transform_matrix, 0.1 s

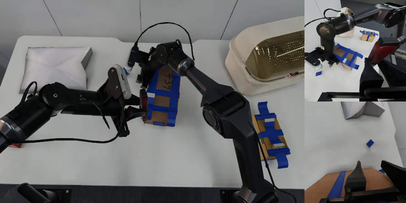R 467 23 117, 21 41 -89, 97 -22 13, 62. L 230 13 316, 19 -81 -56, -96 -28 8, 28. Camera -8 -8 845, 43 -2 -90, -1 -100 2
right matrix: 0.139 0.967 0.212 0.467 0.886 -0.217 0.409 0.023 0.442 0.131 -0.887 0.117; gripper: 0.062
left matrix: 0.224 -0.955 0.192 0.230 -0.515 -0.283 -0.809 0.013 0.827 0.083 -0.556 0.316; gripper: 0.028

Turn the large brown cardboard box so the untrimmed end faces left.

right matrix: 0.379 0.904 0.198 0.468 0.860 -0.423 0.286 -0.041 0.343 0.062 -0.937 0.097; gripper: 0.061
left matrix: 0.222 -0.956 0.191 0.230 -0.516 -0.281 -0.809 0.013 0.828 0.082 -0.555 0.316; gripper: 0.000
